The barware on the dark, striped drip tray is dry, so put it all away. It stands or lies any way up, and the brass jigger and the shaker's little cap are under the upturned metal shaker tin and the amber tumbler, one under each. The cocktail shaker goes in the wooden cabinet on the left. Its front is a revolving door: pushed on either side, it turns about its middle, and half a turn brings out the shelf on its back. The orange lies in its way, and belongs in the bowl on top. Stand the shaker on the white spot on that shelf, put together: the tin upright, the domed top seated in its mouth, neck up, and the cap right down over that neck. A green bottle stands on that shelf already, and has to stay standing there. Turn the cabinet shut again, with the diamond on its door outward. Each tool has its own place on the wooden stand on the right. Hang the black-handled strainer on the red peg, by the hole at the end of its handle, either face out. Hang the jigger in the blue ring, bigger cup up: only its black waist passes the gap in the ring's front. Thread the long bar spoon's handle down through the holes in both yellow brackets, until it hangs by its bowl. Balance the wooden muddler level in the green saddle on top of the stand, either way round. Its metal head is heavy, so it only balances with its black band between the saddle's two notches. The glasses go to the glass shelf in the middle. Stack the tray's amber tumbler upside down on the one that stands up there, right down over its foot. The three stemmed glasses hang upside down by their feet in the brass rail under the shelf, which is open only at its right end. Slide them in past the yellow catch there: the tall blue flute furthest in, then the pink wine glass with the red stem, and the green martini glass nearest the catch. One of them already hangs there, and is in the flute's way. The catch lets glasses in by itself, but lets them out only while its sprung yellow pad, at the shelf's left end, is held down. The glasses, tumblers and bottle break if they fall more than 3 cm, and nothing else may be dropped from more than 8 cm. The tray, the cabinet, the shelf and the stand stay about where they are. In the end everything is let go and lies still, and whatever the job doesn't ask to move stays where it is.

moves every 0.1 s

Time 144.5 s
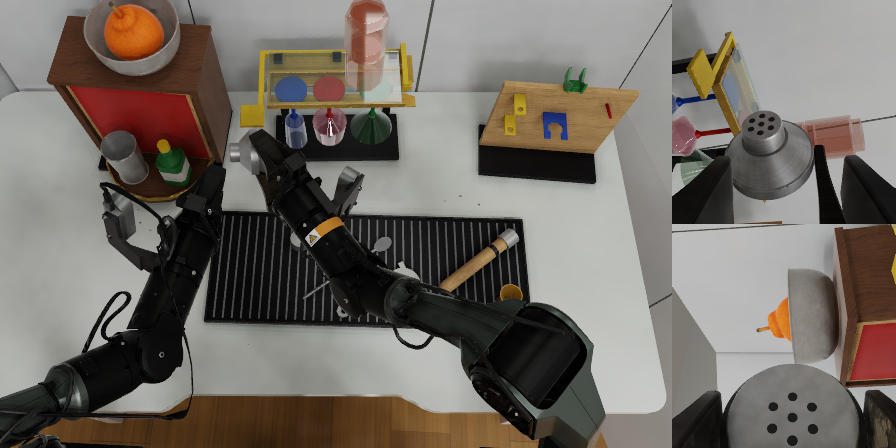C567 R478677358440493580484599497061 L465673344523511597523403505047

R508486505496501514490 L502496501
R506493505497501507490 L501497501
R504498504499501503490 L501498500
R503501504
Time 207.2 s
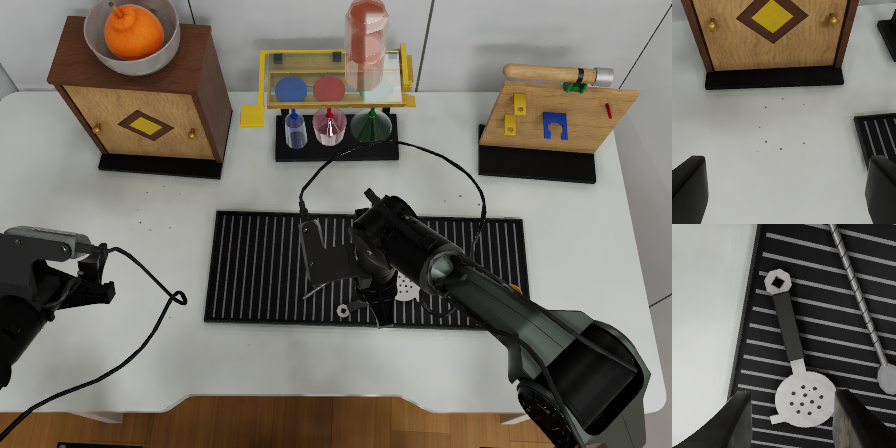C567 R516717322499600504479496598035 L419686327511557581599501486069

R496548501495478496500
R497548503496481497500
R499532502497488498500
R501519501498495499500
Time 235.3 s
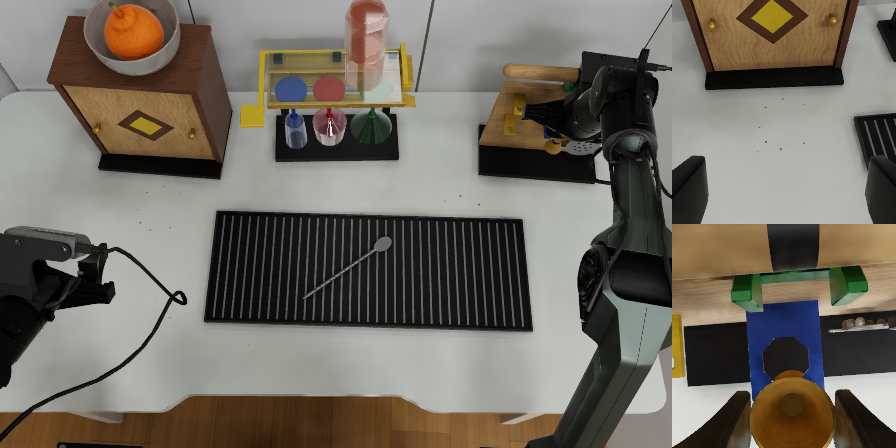C567 R593710385504594534599502483036 L419686327511557581599501486069

R498499512
R498499512
R498500511
R499502510
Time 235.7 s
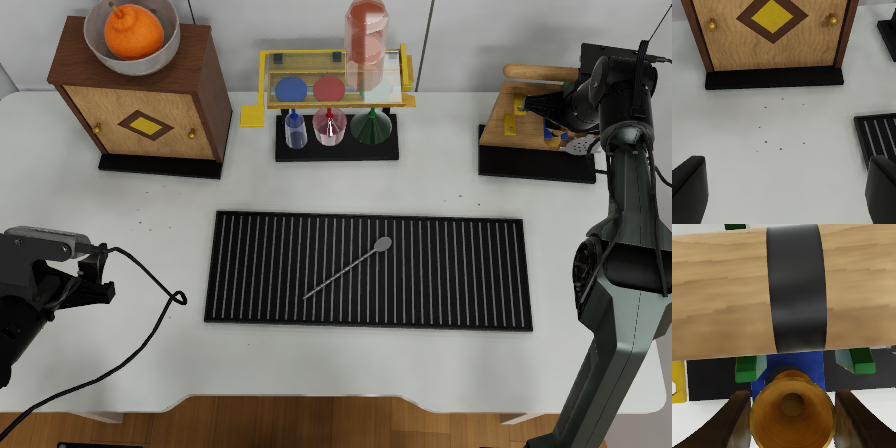C567 R593710389504594533599502483036 L419686327511557581599501486069

R498501506
R498504503
R498505501
R498507502
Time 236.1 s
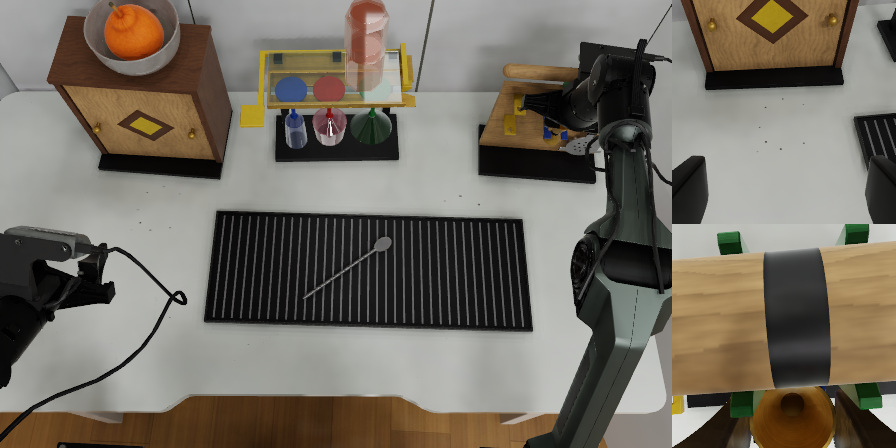C567 R593711390504594533599502483036 L419686327511557581599501486069

R498508502
R498507502
R498505501
R498504500
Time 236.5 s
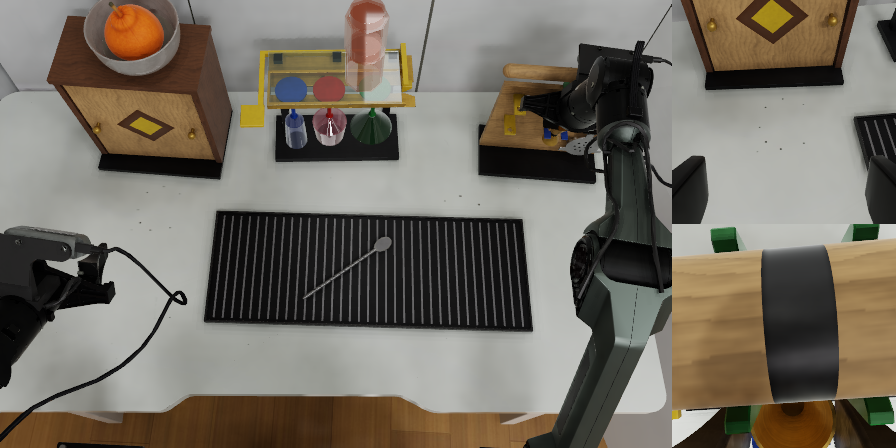C567 R593713390504594534599502483036 L419686327511557581599501486069

R498503500
R498502500
R498502500
R498502500
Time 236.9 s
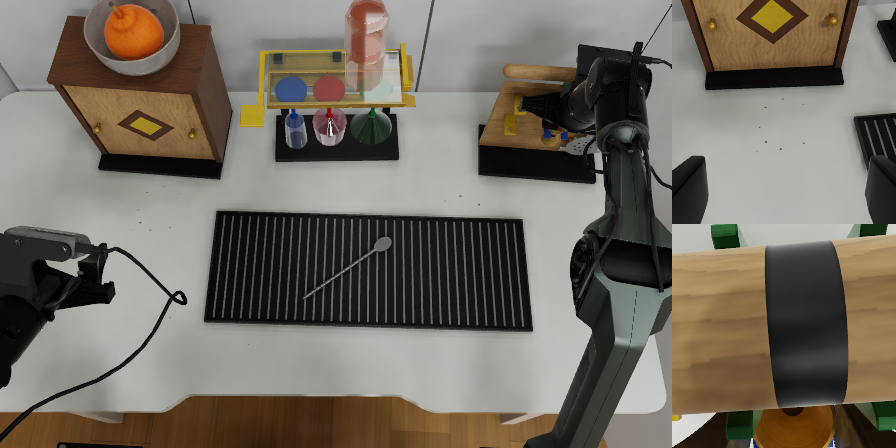C567 R593713390504594534599502483036 L419686327511557581599501486069

hold
hold
hold
hold
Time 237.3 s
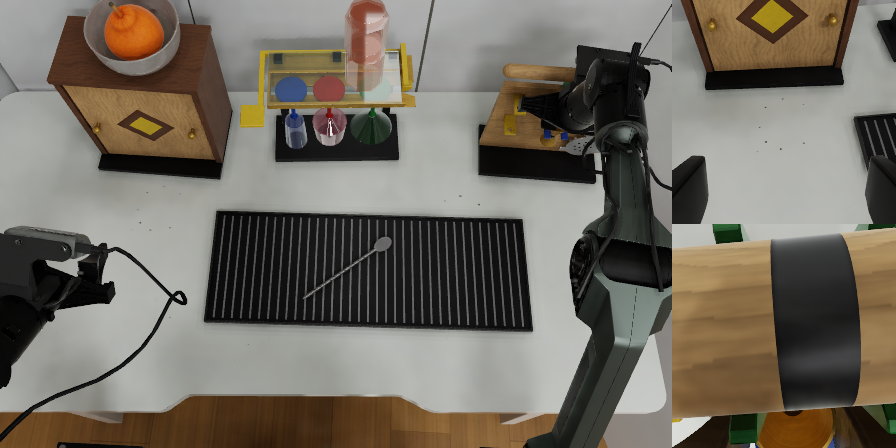C567 R593714390504594534598502483036 L419686327511557581599501486069

R500499500500499499516
R500499500500499500516
R500499500500499500510
hold
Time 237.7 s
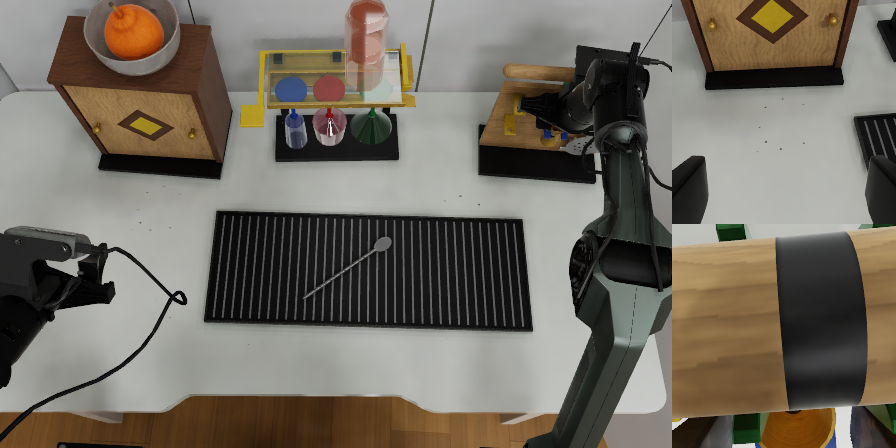C567 R593714390504594534599502483050 L419686327511557581599501486069

hold
hold
hold
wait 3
R499486496501500500500
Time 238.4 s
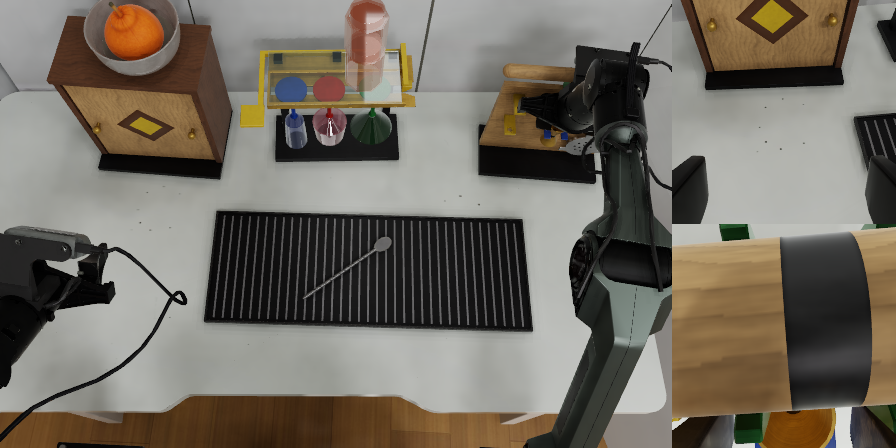C567 R593714390504594533599502483050 L419686327511557581599501486069

R499472491502501500500
R497461487503501500500
R495457484503501500500
R478479479499507502500
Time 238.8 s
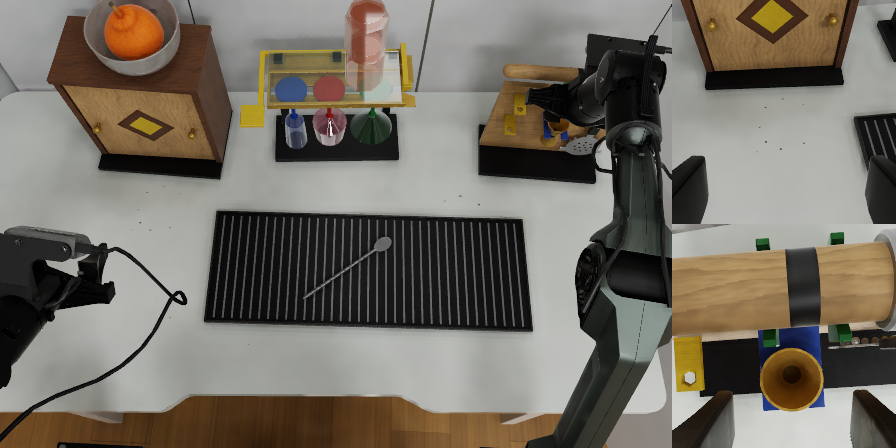C567 R592702387504593537599502483050 L419686327511557581599501486069

R461501474495512504500
R446520470492516506500
R441527469491518506500
R442526470492519506500
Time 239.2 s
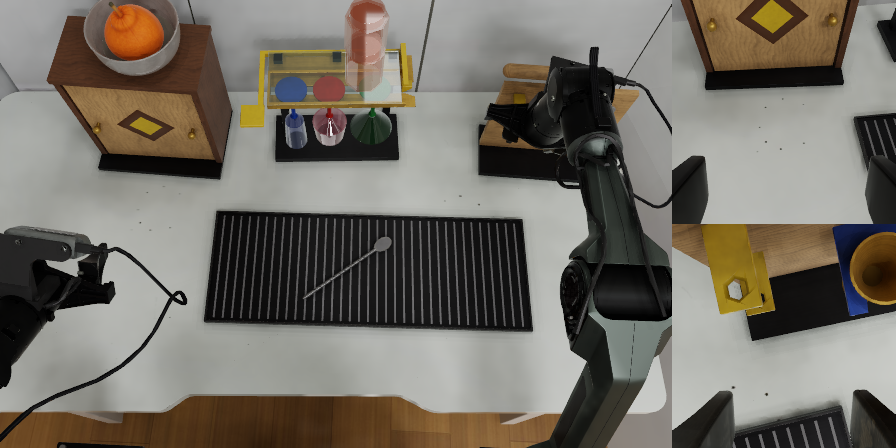C567 R575707376504596526595505468050 L419686327511557581599501486069

R443524472493519505500
R444524472493519505494
R444525471493520505494
R443525470493520505488
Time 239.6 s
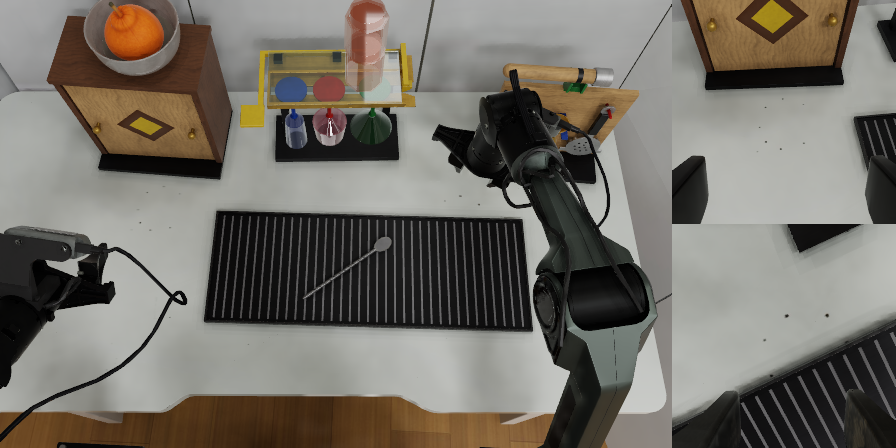C567 R556715366503599516586505449043 L419686327511557581599501486069

R443525470492520505488
R442525470492519506488
R442528469491519506492
R441532466489520506500
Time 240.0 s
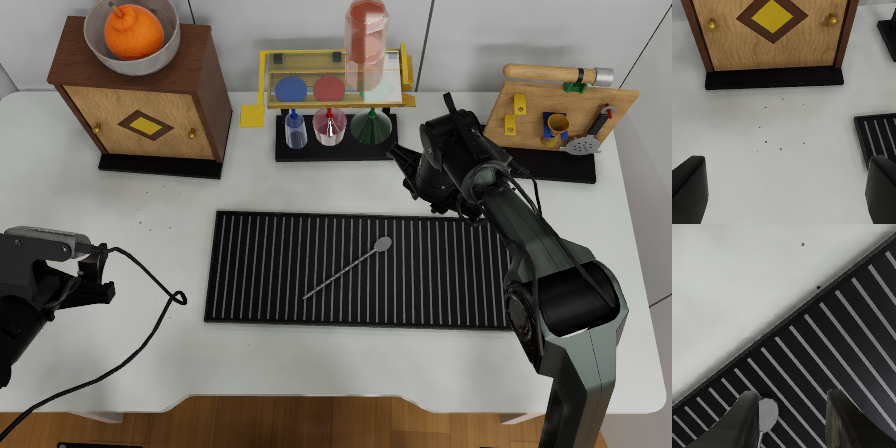C567 R537721357500600508574506433028 L419686327511557581599501486069

R440533466489520506500
R447529470490518505500
R454525473491516505500
R472517483494511503500
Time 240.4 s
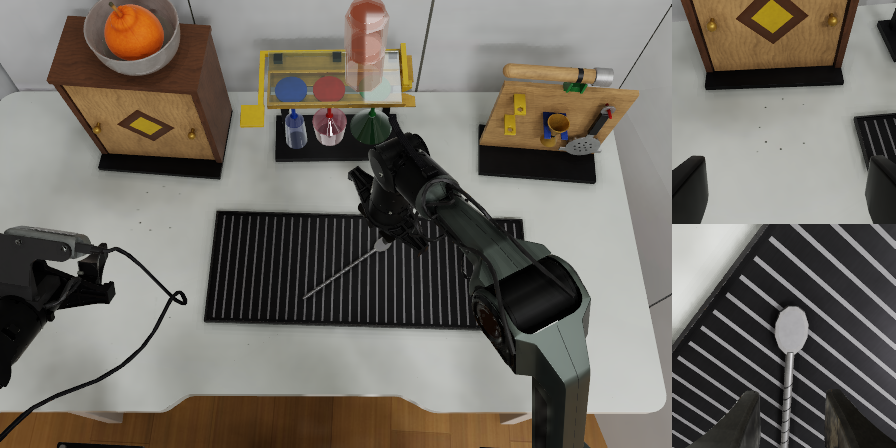C567 R521729348495600499560502420028 L419686327511557581599501486069

R486511492497506502500
R496507497499503500500
R499505499
R499505498
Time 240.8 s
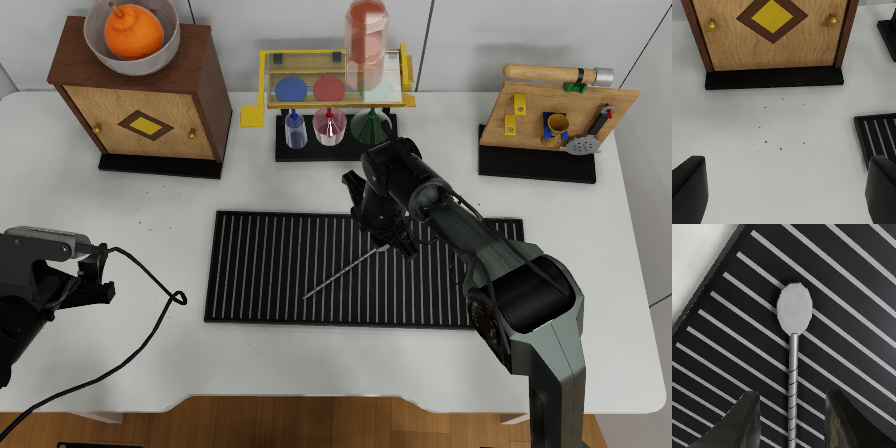C567 R519730347494600498558501418028 L419686327511557581599501486069

R500505498
R500505498
R500504498
R500503499
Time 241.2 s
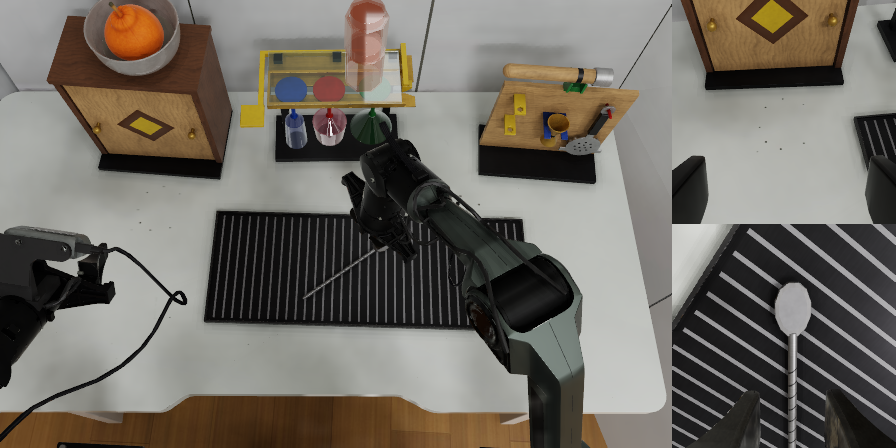C567 R518731347495600497557501418028 L419686327511557581599501486069

hold
hold
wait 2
R500512500
R500523499
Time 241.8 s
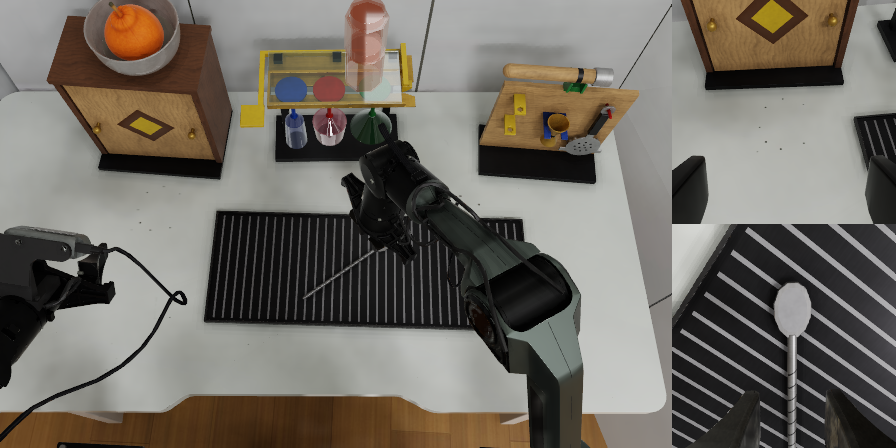C567 R518733347495600497557501418028 L419686327511557581599501486069

R499532499
R499535499499501500500
R498528500
R499521501
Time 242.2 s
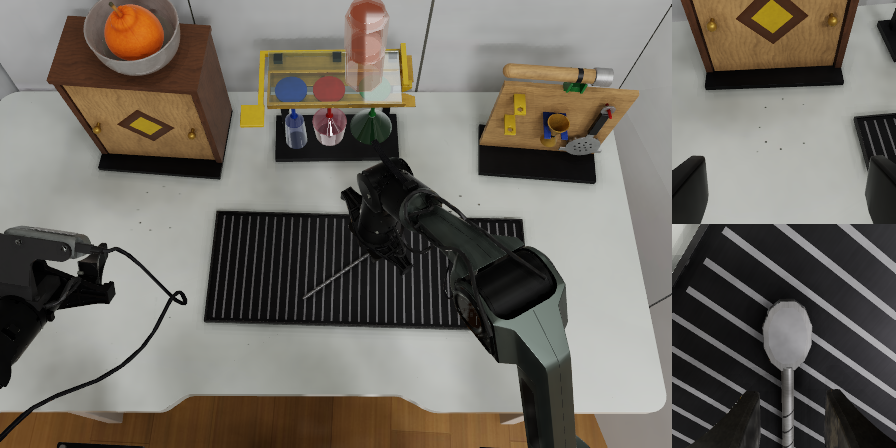C567 R518743346495600496557500418028 L419686327511557581599501486069

R499516501
R499514501
R499509500
R499505500
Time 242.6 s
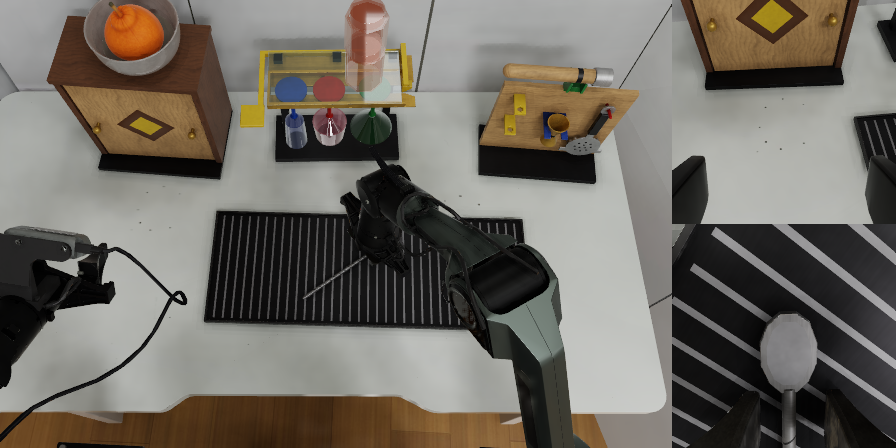C567 R518747346495600496557500418028 L419686327511557581599501486069

hold
hold
R499501500500501501472
R499502500500501501472
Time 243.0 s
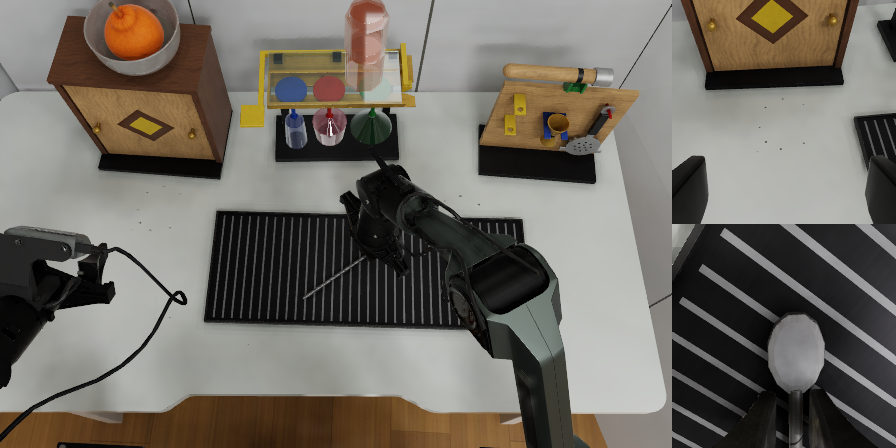C567 R518747347494600498557501418010 L419686327511557581599501486069

R500502498499500500486
R502501497499500500495
R501501497499500500495
R501501498499500500495
R501491498
R501480498
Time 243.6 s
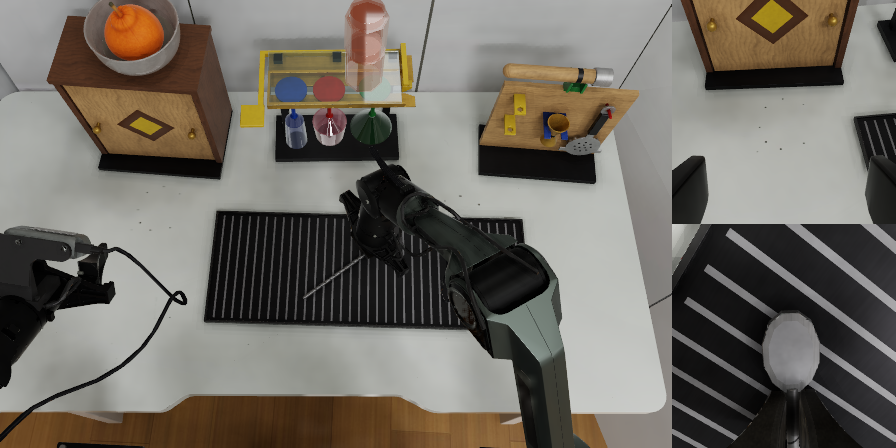C567 R518747347495600497556501417006 L419686327511557581599501486069

R501470498
R500460501
R499456506503500501495
R497456508504500502495
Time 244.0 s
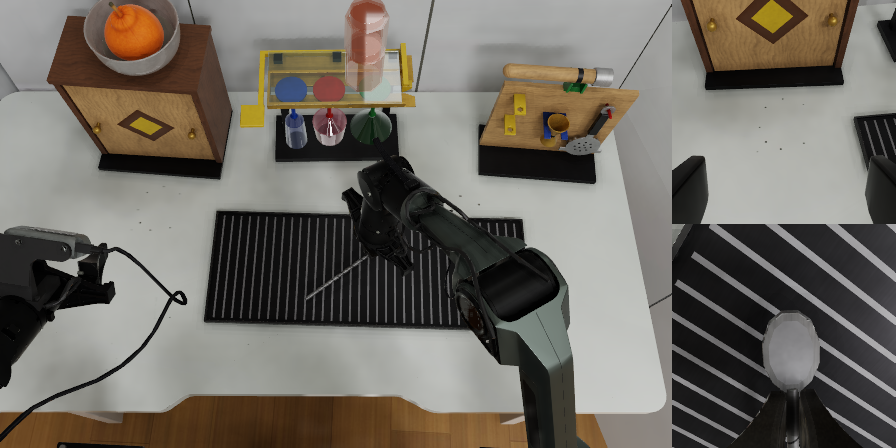C567 R519740345496600494556498418006 L419686327511557581599501486069

R497467507504500502495
R497477506503500501495
R497484506503500501495
R497486507503500501495
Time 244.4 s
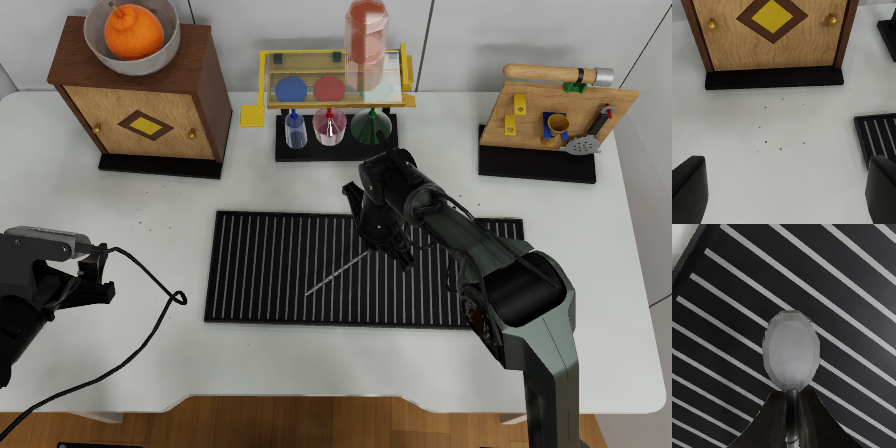C567 R519736345496600494556498417006 L419686327511557581599501486069

R497487507503500502495
R496487507504500502495
R497489505503500501495
R498492504
